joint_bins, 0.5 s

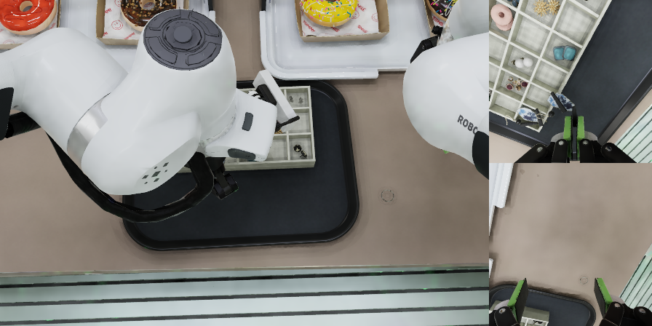R joints -4 -29 27 -151 14 124 82, 352 -260 112, 0 0 -100, -94 -34 0, 83. L joints -29 -10 -22 -141 -4 132 11, 292 54 70, 0 0 -100, -85 -53 0, 6. Camera -3 3 866, 37 0 -93, -2 -100 -1

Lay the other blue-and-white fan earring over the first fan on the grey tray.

128 128 128 128 128 128 128 255 135 120 147 114 128 133 176 1
